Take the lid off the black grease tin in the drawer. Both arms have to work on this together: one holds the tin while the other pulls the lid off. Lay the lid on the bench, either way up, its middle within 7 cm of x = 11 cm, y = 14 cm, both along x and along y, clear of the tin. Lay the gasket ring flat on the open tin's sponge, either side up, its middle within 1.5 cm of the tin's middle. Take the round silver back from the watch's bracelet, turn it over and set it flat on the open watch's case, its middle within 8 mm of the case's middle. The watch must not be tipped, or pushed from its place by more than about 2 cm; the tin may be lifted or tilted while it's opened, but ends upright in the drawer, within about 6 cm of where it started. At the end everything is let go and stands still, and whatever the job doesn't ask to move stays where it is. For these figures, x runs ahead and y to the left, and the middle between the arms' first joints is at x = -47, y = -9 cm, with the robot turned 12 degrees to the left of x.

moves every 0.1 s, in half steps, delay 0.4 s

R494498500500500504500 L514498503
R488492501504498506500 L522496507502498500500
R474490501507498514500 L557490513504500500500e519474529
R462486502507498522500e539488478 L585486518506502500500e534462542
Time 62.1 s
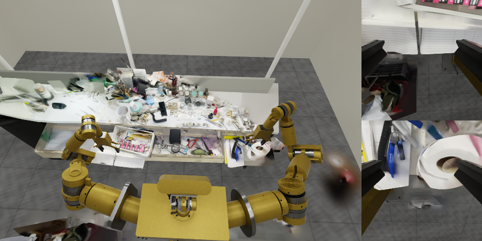C557 R623800390499600500600501498092e657749351 L388801379501600498600499491091e349753357

R448482502509496530500e553490468 L603480527510504500500
R446478501514496533500 L619478528510504498500
R428476499514496541500 L627478528510506498500
R420478498514494545500 L629480528510506500500e594460548
R416478498516494547500 L629480528510504500500e594454540
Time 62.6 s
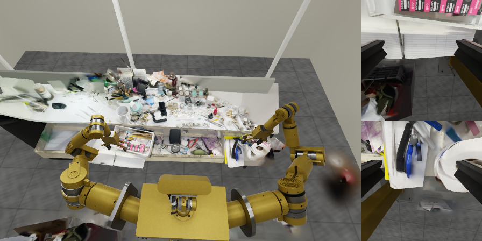C557 R613798390483599504599517501092e660750348 L403799381501600502599499489091e356749364

R414480494514494547500 L624476530510504500500
R410480492514494549500 L627478528510506498500
R406480494514494549500 L627480526510504498500
R406480494512494549500 L627496524510504500495
R404474494512494551500 L627510524510504500495
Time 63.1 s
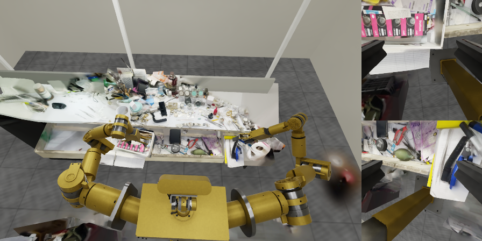C557 R592791392445582516583554510092e666760335 L436794388502599511599499484091e381741375

R404472494514494551500 L613542519510504500500
R404472494514494551500 L603568515510504500500
R402470495512494551495 L582596508508504500500
R402468495513494553495 L568610505508504500500
R406474500510494540500 L552620504508502500500
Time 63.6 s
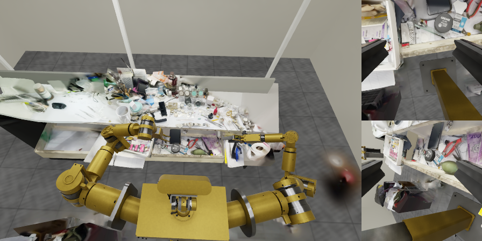C557 R567784392414546522550583525092e652781320 L470794395505598521598499480087e407736377

R410480504505496526500 L548622506508502500500
R424484508505498512500 L527616515
R436490507 L509608522
R458490506 L497574520
R474490503 L491548512
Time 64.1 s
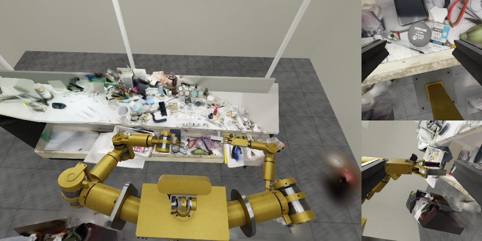C557 R541778393402504521511592537087e627793310 L493822398509595531597498475087e418746369

R488492501 L492522510
R496492498 L490508506
R500492498 L492502504
R502494500 L494502504
R502494500 L492502506
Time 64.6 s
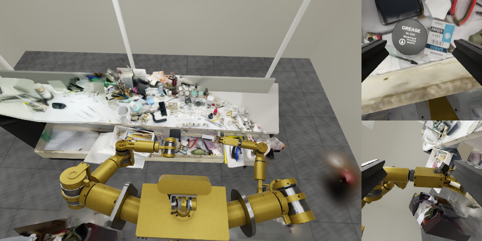C557 R532778395402502521510593536087e619794311 L496838401509595531597499474087e420752365

R500494498 L492500506
L494500504
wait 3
L496510504
L492518508
L483534517
L477546523
L481546519
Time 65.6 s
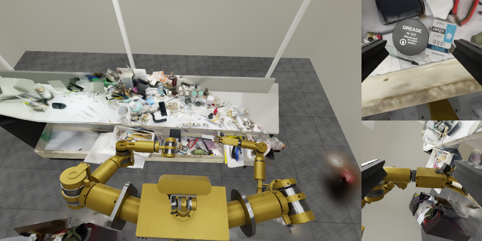C557 R531777395402502521510593537087e619793311 L495839402509595530597499475087e420753365

L489538515
L496530510
L498524506
L500514502500500502460
L500504500500500500460
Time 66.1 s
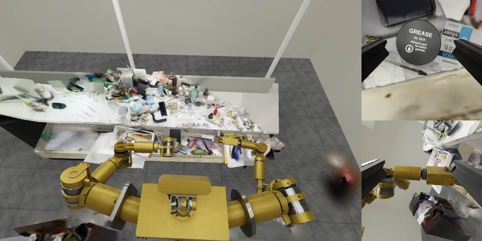C557 R531777395402502521510592537087e619793311 L492847406509595530597499475087e418756364

L500500500500500500460
L498500500500500500460
L500500500500500500460
L500500500500500500460
L500486496
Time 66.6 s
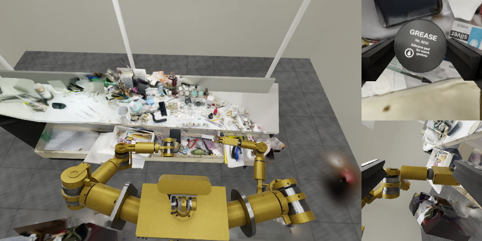C557 R531777395402502521510592537087e619793311 L492852408508595531597500475068e418757363

L498472492
L499448486488492491490
L501428484477482481490
L502402490464470466490
L503388488454460456490
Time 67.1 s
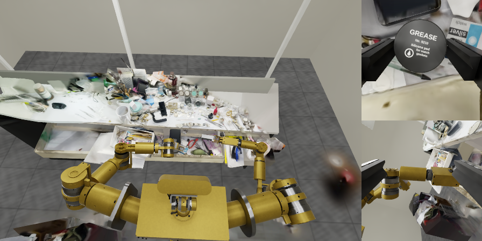C557 R531777395402502521510592537087e619793311 L491850406508595530597500474068e417756363

L510384496450456454490
L522386495448456452490
L538392496448456452490
L550398498448456452490
L560400495448456452490
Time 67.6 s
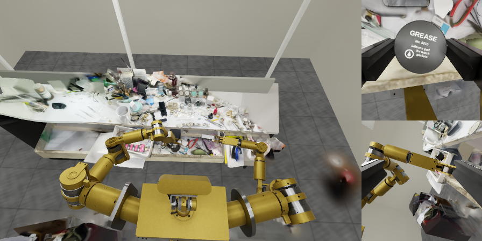C557 R531777395402502521510592537087e619793311 L493829400529595504595470503068e405752370

L566402493448458452490
L564406493448460452490
L564410491446460454490
L552428492454466462490
L544440490464472468490
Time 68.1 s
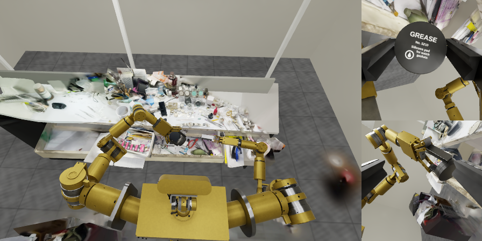C557 R531777395402502521510592537087e619793311 L506799398570569482564449557067e394755370

L530462491475482477490
L518480491485490487490
L508490496494494494490
L502498496
hold
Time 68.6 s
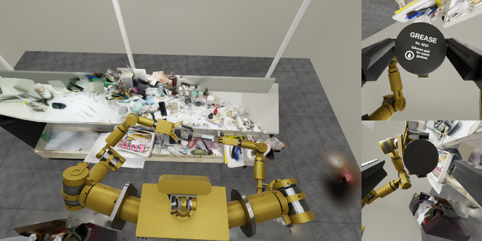C557 R531777395402502521510592537087e619793311 L520779398594532488524464590067e390768360

hold
hold
R486496503
R470492503
R456488504
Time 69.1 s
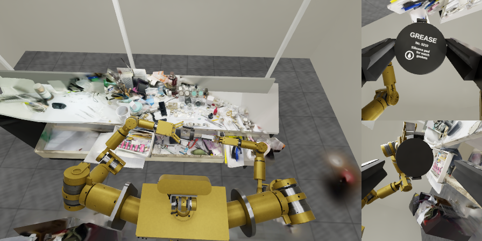C557 R531777395402502521510592537087e618793311 L521777397596528490519468593067e389771357

R450488506
R456490506
R464494504
R480498501500500502460
R494498500500500502460
R500500500500500500460
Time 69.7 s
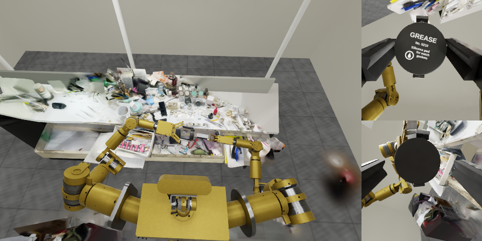C557 R522775396402503520510592537087e614793312 L521777397596528490519468593067e389771357

R500500500500500500460
R500500500500500500460
R500500500500500500460
L488500503
L476500505
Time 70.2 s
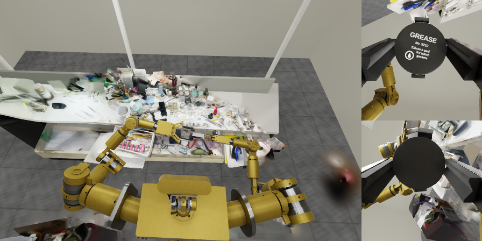C557 R519775397402502521510592537067e611793313 L521776397596527490519468593067e389771357

L455502512
L439504519
L436516535519510527490
L438528549537520554490
L443516567549524564490
L445516571553524568490
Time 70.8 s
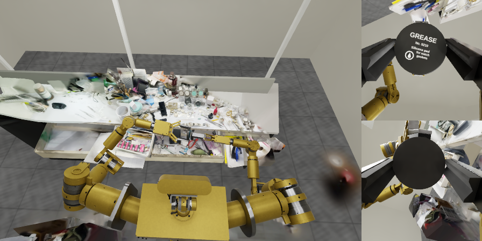C557 R519775397402502520510592537067e611793313 L515776398596527490519468593067e387769359

L449516568553526570490
L453516566553528568490
L455516566551528568490
L455520562551526570490
L474526553547524564490
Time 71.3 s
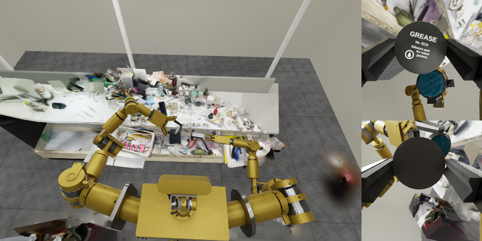C557 R519775397402502520510592537067e611793313 L498787411566574492555458572067e392745374

L490536545543524558490
L499530528530518541490
L507520514517512525490
L504510506509504512490
hold
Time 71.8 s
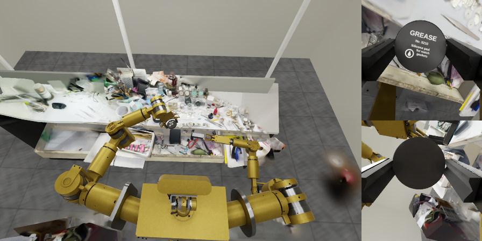C557 R519775397402502520510592537067e611793313 L486796429508596527591482536067e417724377

hold
hold
hold
L499506512
L497512522
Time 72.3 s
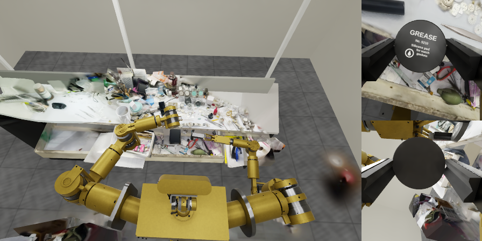C557 R519775397402502520510592537067e611793313 L487798431499594535595489530068e427723373

L494522538
L492528550
L494528536
L497524520
L498524510
L498522506
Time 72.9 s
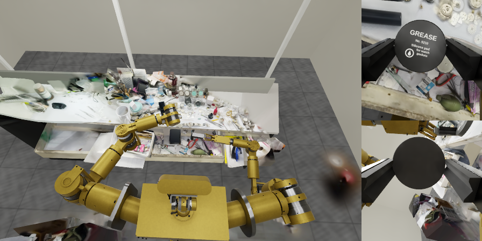C557 R519775397402502520510592537067e611793313 L486801437500593536595489530068e428723372

L500512502498500500514e504496498
L500504498498500500512e502492500
L500500500500500500511
L500500500500500500500
hold
